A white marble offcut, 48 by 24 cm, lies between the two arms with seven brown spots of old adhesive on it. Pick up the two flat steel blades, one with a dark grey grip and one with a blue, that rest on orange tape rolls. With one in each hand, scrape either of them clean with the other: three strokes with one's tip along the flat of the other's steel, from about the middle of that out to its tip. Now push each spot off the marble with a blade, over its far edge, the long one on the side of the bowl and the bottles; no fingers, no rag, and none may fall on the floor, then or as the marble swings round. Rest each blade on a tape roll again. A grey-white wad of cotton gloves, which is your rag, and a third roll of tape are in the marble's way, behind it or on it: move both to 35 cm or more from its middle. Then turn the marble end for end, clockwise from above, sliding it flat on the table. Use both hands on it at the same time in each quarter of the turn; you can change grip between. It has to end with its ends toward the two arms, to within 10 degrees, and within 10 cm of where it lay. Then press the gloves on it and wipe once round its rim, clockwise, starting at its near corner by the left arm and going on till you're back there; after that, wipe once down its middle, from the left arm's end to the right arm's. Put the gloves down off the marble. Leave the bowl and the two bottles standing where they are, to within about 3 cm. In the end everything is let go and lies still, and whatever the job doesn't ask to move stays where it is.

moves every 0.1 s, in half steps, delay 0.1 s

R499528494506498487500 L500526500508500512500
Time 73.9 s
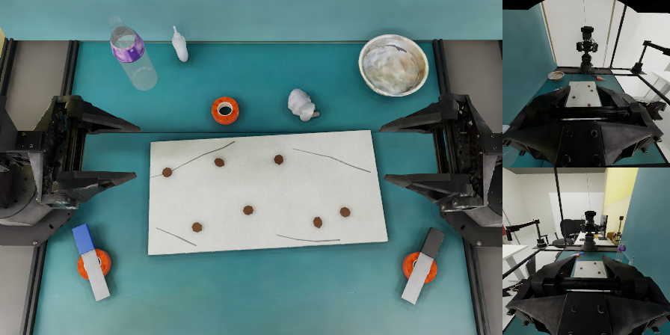C573 R539619293400497500500498600061 L454623296600507502502497400062

R500554490512496476500 L500552498516502523500
R501576484516492466500 L496572497523504533500
R504584476517490462500 L493580495524506537500
R504558480513492474500 L494554497516504525500
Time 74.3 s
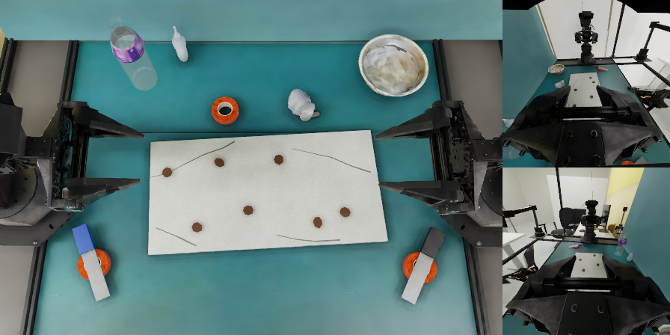C573 R539627293401511499498492600061 L453632296598520502501506400062

R506560479513488472500 L491554492517508528500
R511572475514486468500 L488564490521512532500
R510558479511490474500 L489550492516510523500
R514556478513486474500 L486552489514512525500
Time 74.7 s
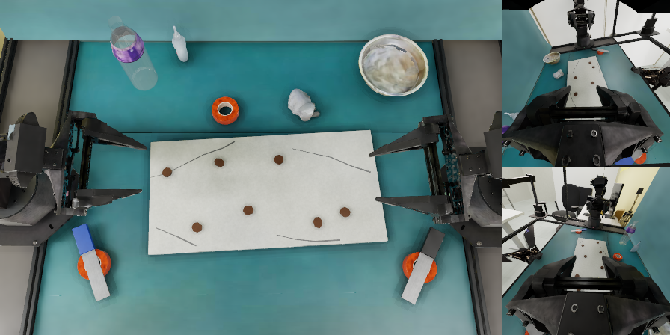C573 R541638290404528495491485598061 L451642295593537500494516401062

R519568475516484468500 L480562486517516529500
R528580468519478463500 L473572481518522536500
R532580467517476462500 L467572480516524535500
R538578468515474462500 L463570477512524535500
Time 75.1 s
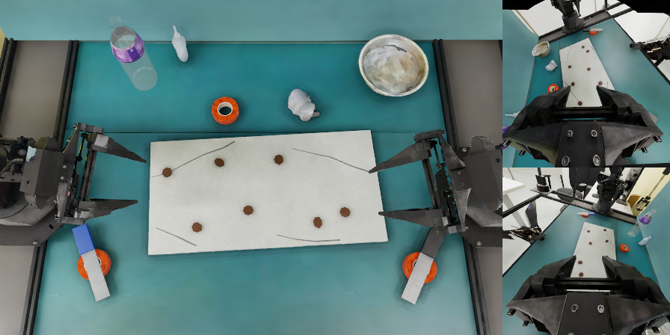C573 R545649286412546491478478595061 L447652292585553495478526406062

R543574467513474464500 L461568479510522534500
R546568468511474463500 L458564476510526534500
R549568466511472463500 L454560473510530532500
R553564467510470465500 L450554471508530532500
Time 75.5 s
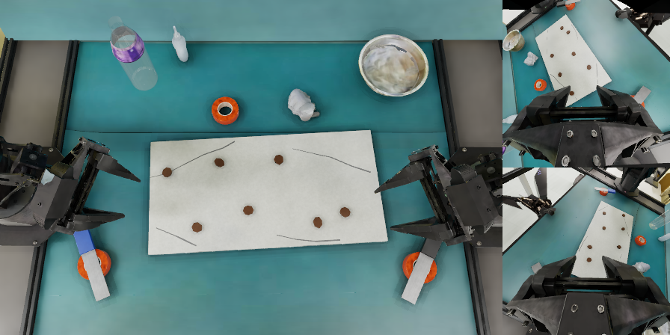C573 R552661281425565483459476588061 L440664287570570487457526413062

R557562468510470465500 L446554470506530532500
R561556468510468465500 L445548468507536530500
R565552469508468467500 L443544465503538529500
R566550471508466467500 L440538463499538528500
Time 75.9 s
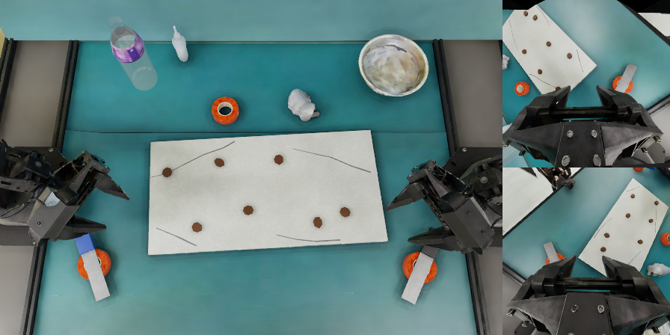C573 R561671276443579476440480578061 L431672282553582478436521426062

R566544473506466469500 L439534465497536526500
R546530480504478478500 L460522476499522518500
R544524483502480480500 L463518479497520516500
R544522483503478482500 L463514477496524513500
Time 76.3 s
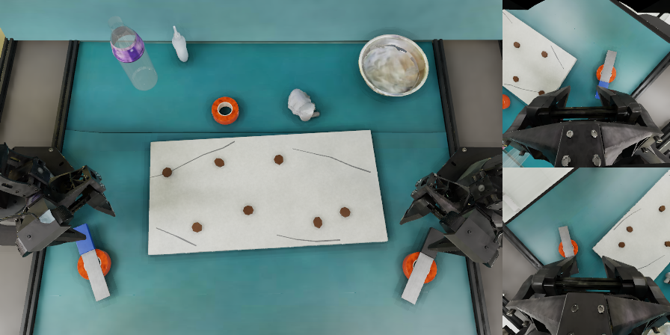C573 R570677273460587471426488566061 L422677277537587469421512439062

R543522485502480480500 L463514477496524513500
R535518488501484484500 L473510483496516511500
R530514489501486486500 L476510486496512509500
R528512491500486488500 L478506486495512507500
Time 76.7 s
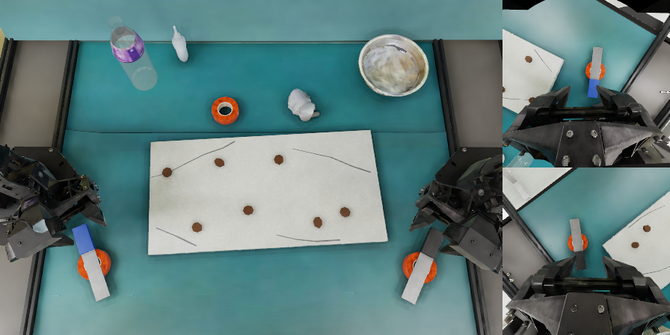C573 R576680271471590469419494558061 L417679274528589464414506450062

R526510490500488490500 L478506488497512508500
R526510492500490490500 L480506488497510508500
R524510492502488490500 L480506488497510508500
R522508492502488490500 L480504488497512508500
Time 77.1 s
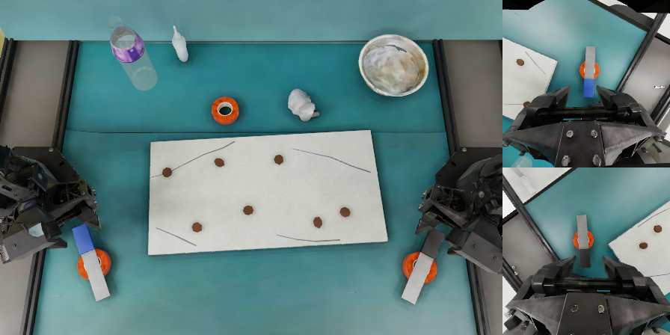C573 R579681270476592468416497554061 L414679273523589461411503455062

R522510492500488490500 L482504489497510508500
R515506495499492494500 L489502492497506504500
R509504497 L493502495
R507504497 L495502495
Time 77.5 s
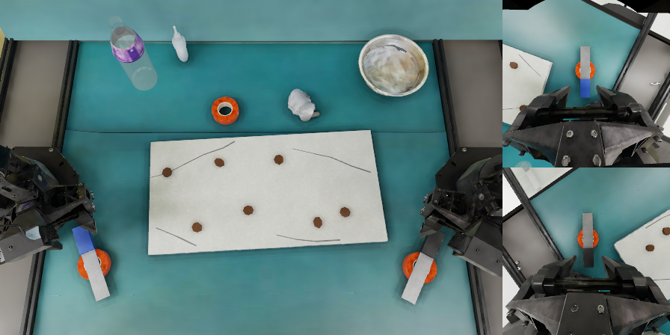C573 R581682269481592467413500550061 L413680272519589459409501459062

R507502497 L497502495
R506504499 L495502495
R504502499 L496502497
R504502499
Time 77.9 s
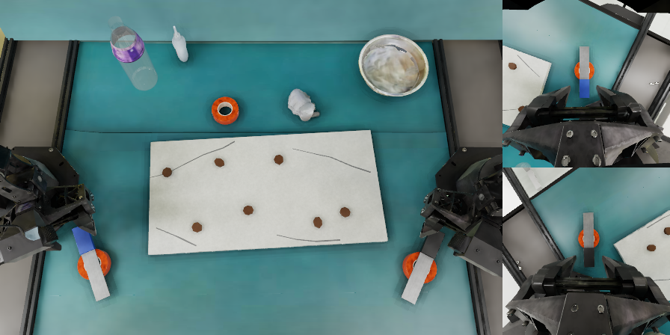C573 R582682269481592467413500550061 L412680271519589459409501459062

hold
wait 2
R498522498500498500491 L500520498498500500491
R497540495500498500491 L499540496498500502491
R497552495500498500492 L500554498500498502492
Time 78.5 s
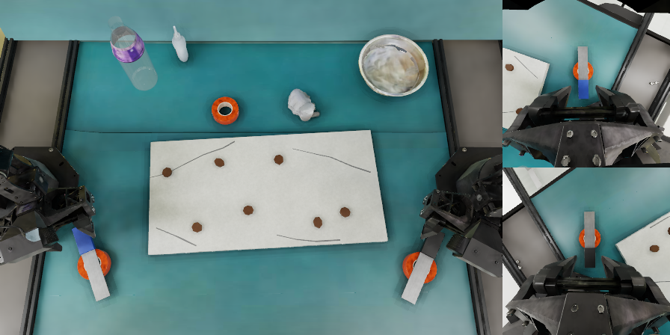C573 R582684269483593467413501549056 L412682270518589458408500461056

R497554495 L502558500
R494548499 L502552500
R496542499 L500546500
R498524502 L502528500
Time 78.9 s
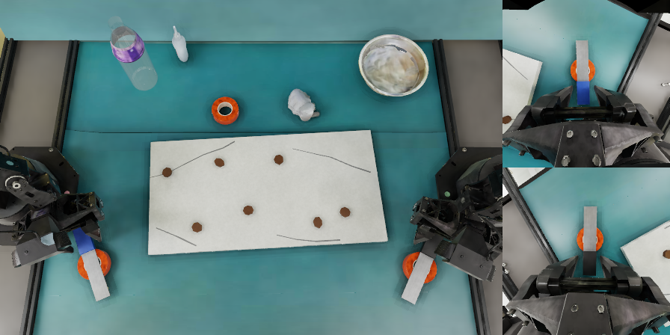C573 R582693268483593466412501547050 L412691270518589458408500461051

R500510502 L500512502
R502502500500502502460 L498502502500498500460
R500500500500502502460 L498500502500498500460
R502500500500500502463 L498500500500500500464
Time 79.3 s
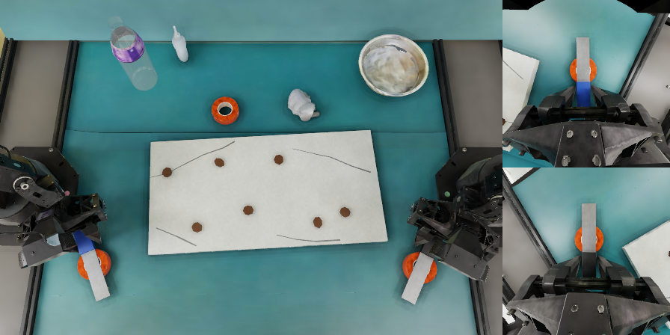C573 R581696268483593466412501548031 L412694270518589458408499460032

R500498502500500502475 L500500502500500498474
R500498500500500502475 L500500502500500498474
R498498500500500500475 L500500502500500500474
R493476495 L503470494
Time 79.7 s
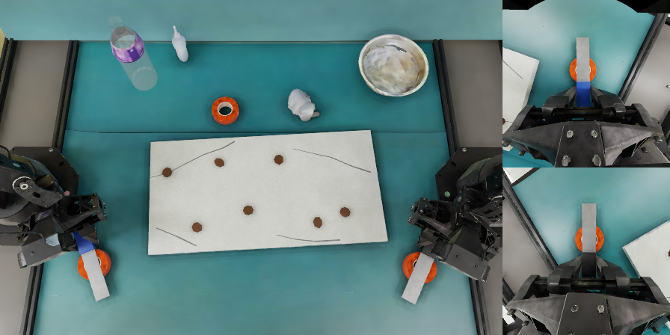C573 R582695268482592466412501548025 L412694270518589458408500460027

R486450487 L508440487
R456434476502510500490 L537412476502494500490
R430430471504520501490 L558400470506486503490
R416448471506526503490 L576420471507478505490
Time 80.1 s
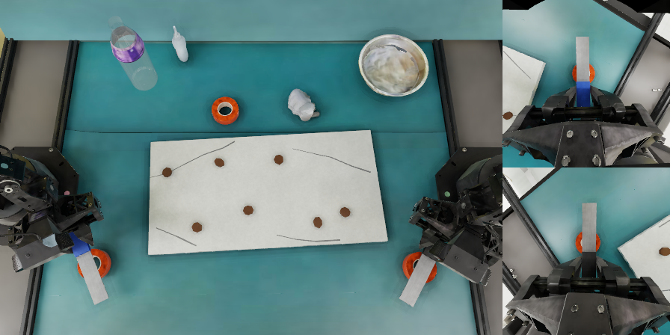C573 R579688266483593468416503555025 L414684268516590459411495454027

R417468475506528501490 L586444475507472507490
R434482482504520501490 L568468484505478505490
R432486482504522503490 L572470483504476503490
R424484480502530502490 L581468480506470503490
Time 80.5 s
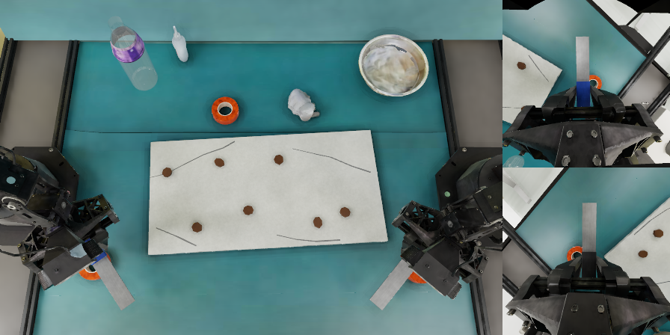C573 R569684263480594474425503566025 L424677265516593466419492442027

R436486482501522504490 L569472480504476503490
R432484482501522506490 L571472478504476501490
R425482478501528506490 L579468478504470501490
R436482480501522506490 L566470481504478501490
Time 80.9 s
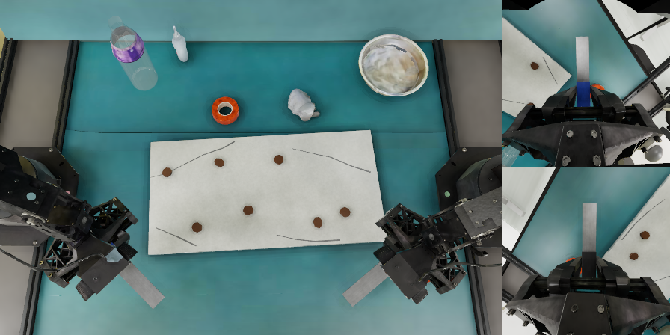C573 R558684262477595480440502580025 L435674263516595473433490426027

R434482480501522506490 L571468480504476499490
R425482478501528506490 L579466478504468501490
R434482480499522508490 L567468479502476498490
R434480480501522508490 L569466480502476498490
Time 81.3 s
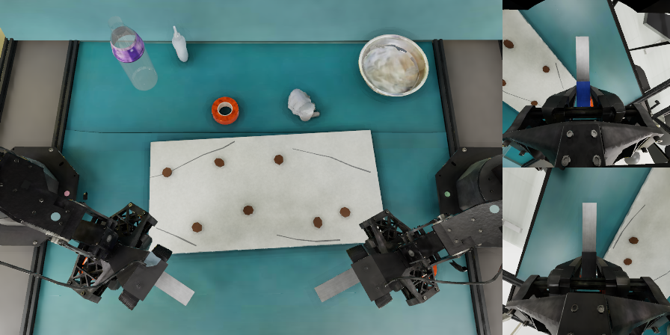C573 R548683260474596486455501589025 L446672260516597480449491415027

R425478478501528508490 L579464478504470499490
R436478480499520508490 L567468478503476496490
R433478480498520510490 L569464478503476494490
R425476478498528512490 L577460477503470494490
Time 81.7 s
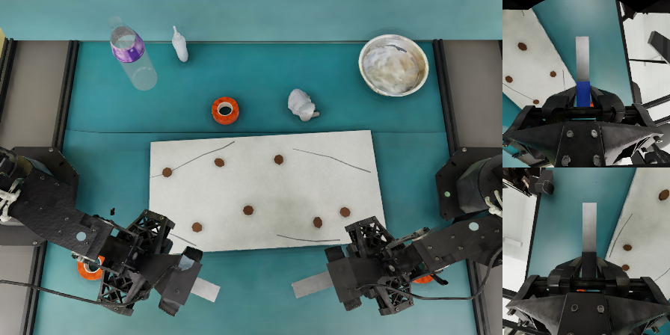C573 R539683257472596491470500595025 L456669258516598487464493407027

R434476480498522512490 L567464479503476494490
R440476481498518510490 L562464481503478494490
R440476481498518510490 L560464480501478492490
R443474480498518510490 L558462480501480492490
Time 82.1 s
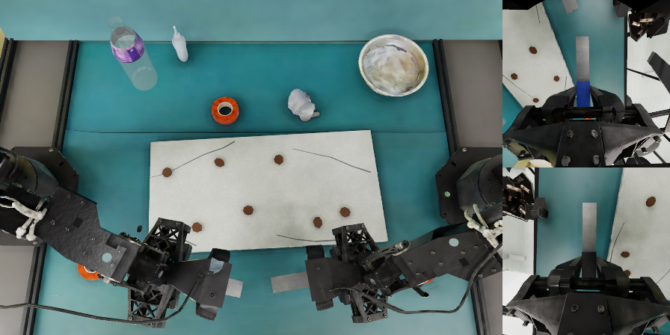C573 R530682256469595496486499599025 L465667255516599493481496402027

R450476483498514510490 L551462485501482492490
R466478486498508510490 L534468490499490494490
R468474486498506510490 L533466488497492491490
R468474486496506509490 L532468490498492489490
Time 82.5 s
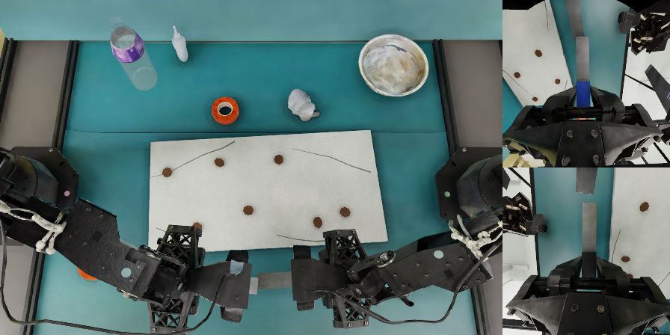C573 R525682254467595500495498600025 L471666254515599497491498400027

R468474486496506509490 L532468490500492490490
R470476486496506509490 L532468490499492492490
R470474488496506509490 L530468489499492492490
R470474488499504508490 L530468489497492491490
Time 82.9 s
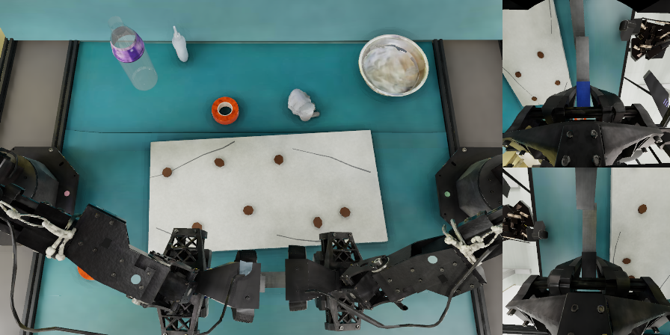C573 R522682254467594501500499600025 L474665253516599499496500400027

R472474487499504508490 L526466489498494489490
R476474488496502509490 L522468490498498489490
R482476489496500509490 L518468491498500489490
R484474489496498509490 L514472492497500491490
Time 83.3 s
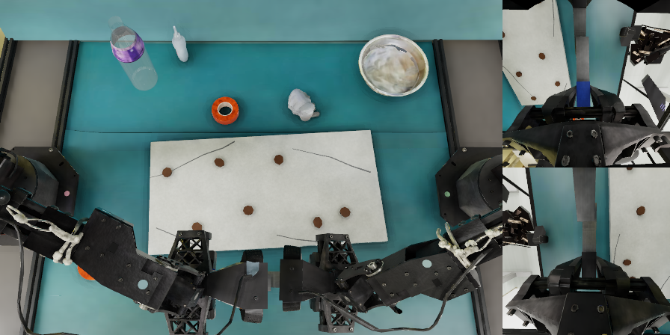C573 R520682253466594502503498600025 L476665253516599500500500400027

R484476489497498508490 L513472494497500491490
R485478491497498508490 L514472492497500491490
R485476491497498508490 L516470493497500491490
R487478492499498508490 L511476494497500491490
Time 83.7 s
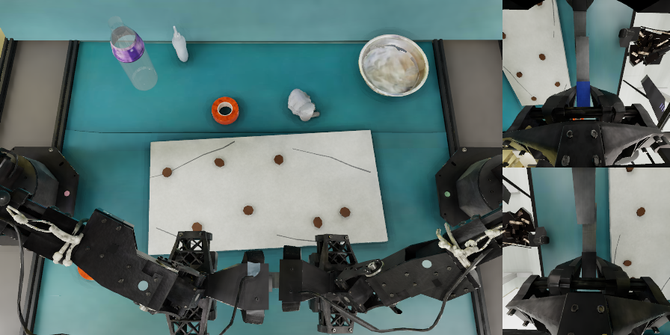C573 R519681253466594502503499600025 L477664252517599500500500400027

R491480494499498506490 L507482497497500493490
R494488497 L502486498
R496492497 L500490498
L500494500
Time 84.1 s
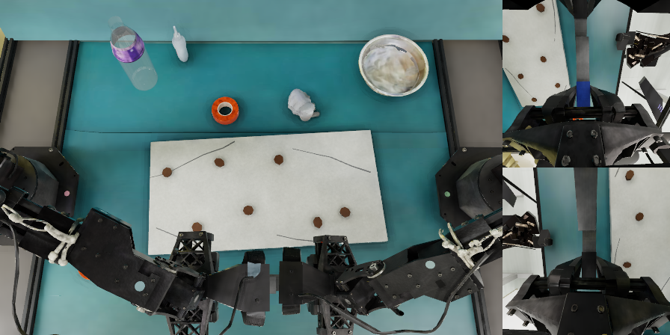C573 R518679252463593501502499600025 L478662252519598499500499400027

hold
hold
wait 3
R500500500504500501490 L497520504504502501490
R500500498508498503490 L497540506508504499490
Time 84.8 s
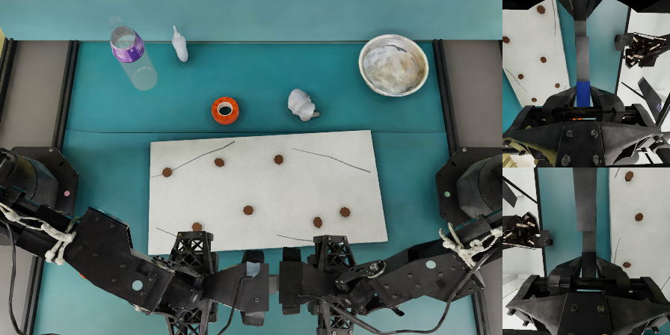C573 R518679252463593501502500600025 L478661251520598499500499400027

R501502496506498503490 L493550505508504501490
R503504496 L491552504506502503490
L485544503503500505490
R501504504 L479538502503500505490
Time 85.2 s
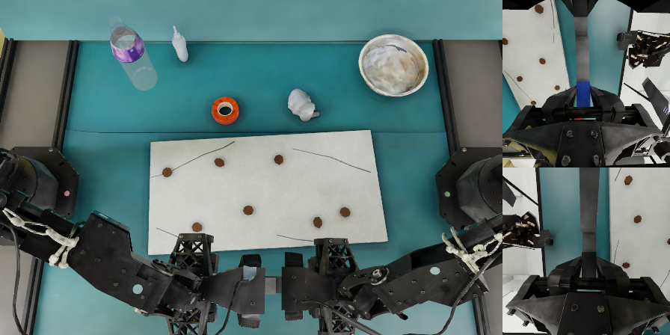C573 R518678252461592503500497600025 L478666252522598500498501400027

R502504502 L475530502503502505490
R502504502 L473522503503500505490
R502504502 L467516502503500507490
R502504502 L465514502503500507490
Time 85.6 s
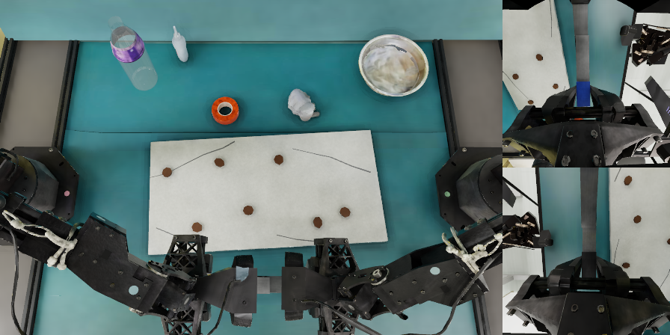C573 R518678252461592503501497600025 L475669252521598501498502400027

R502504502 L463512503503500509490
R502504502 L463514503503500509490
R502504502 L463512503503500509490
L463514503503500509490
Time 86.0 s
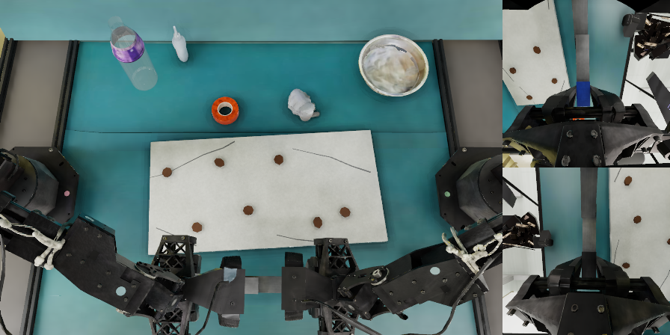C573 R518678252461592503501497600025 L470670252519598502498502400027

R502504502 L462514505503500507490
L463512503501500506490
L463512503501500508490
R502504502 L465510502501500508490
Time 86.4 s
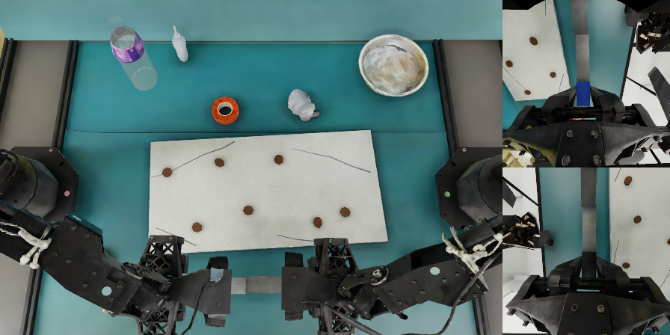C573 R518678252461592503501497600025 L464670252516599501497502400027

L469492505501498506490
L473472503
L508476503502500500490
L542488504503500496490
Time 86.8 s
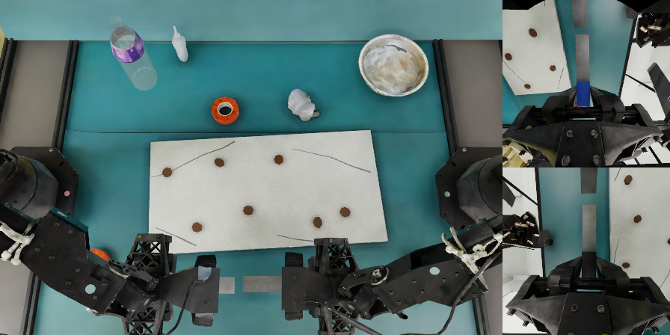C573 R518679252461592503501497600025 L460667252514599501498501400027

L571502503503500494490
L584514507503498494490
L568516508
L552526507503500496490
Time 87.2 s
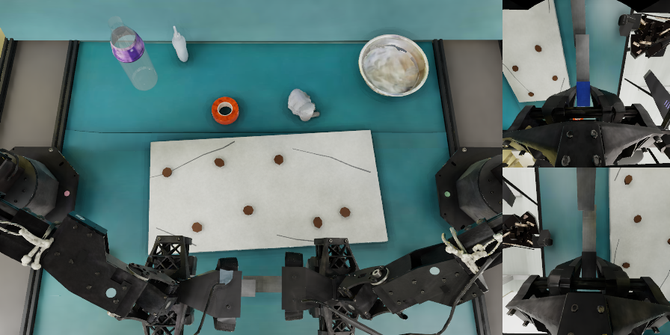C573 R518679252461592503501497600025 L470665251519598501498501400027

L542536505
L523536506
L505532507
L488526508
